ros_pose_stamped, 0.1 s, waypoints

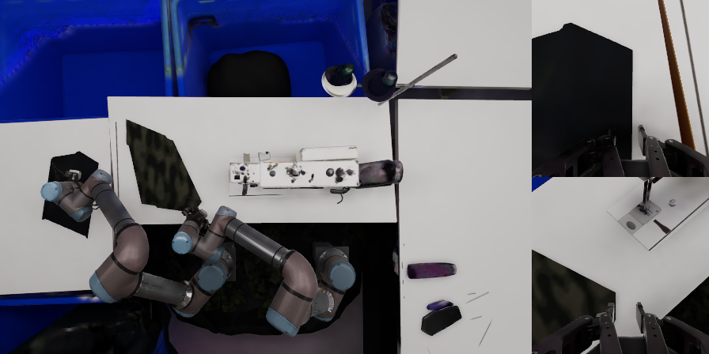R 259 348 95, 30 -4 -95, -63 -76 -16, 35. L 368 883 22, 0 -1 -100, -15 -99 1, 35. Camera 400 56 1696, 1 -1 -100, -1 -100 1
right_pose: {position: {x: 0.2586, y: 0.3483, z: 0.0954}, orientation: {x: -0.926, y: 0.347, z: -0.148, w: 0.032}}
right_gripper: {position: 0.0346}
left_pose: {position: {x: 0.3676, y: 0.8833, z: 0.0219}, orientation: {x: 0.997, y: -0.075, z: -0.001, w: 0.003}}
left_gripper: {position: 0.0348}

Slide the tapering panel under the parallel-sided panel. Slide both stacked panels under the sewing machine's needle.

right_pose: {position: {x: 0.2647, y: 0.3845, z: 0.0343}, orientation: {x: -0.927, y: 0.342, z: -0.148, w: 0.032}}
right_gripper: {position: 0.0354}
left_pose: {position: {x: 0.3671, y: 0.8862, z: 0.0170}, orientation: {x: 0.997, y: -0.077, z: -0.001, w: 0.002}}
left_gripper: {position: 0.0355}
